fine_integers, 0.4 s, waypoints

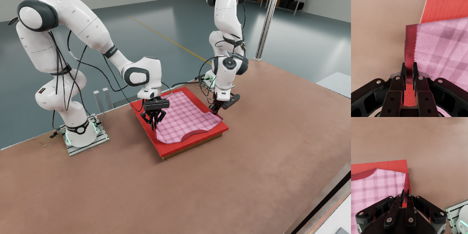R 258 -204 142, 24 -19 -95, -27 -96 12, 12. L 311 187 98, -14 6 -99, 12 -99 -7, 12. Camera 962 -546 878, -63 43 -65, 56 83 0
25780,-20402,14194,29348,-3763,4016,1171,31146,18739,9844,-30626,-1899,2179,1176

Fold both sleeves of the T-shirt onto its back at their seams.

25849,-16477,18474,27688,-1782,4935,3,31204,18786,9853,-30615,-1913,2198,0
